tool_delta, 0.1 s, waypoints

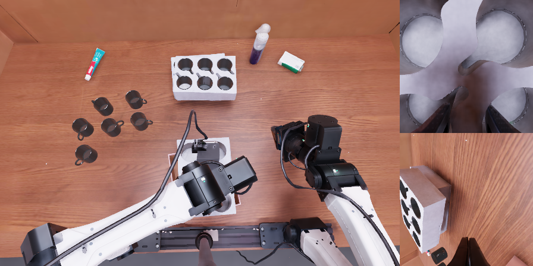R 221 641 236, -27 69 67, 25 73 -64, 0. L 14 636 102, 0 94 33, 100 0 -2, 28. Camera 795, 0 94 33, 100 0 0

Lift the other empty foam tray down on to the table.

R500500499500500501500 L523499468499501500490
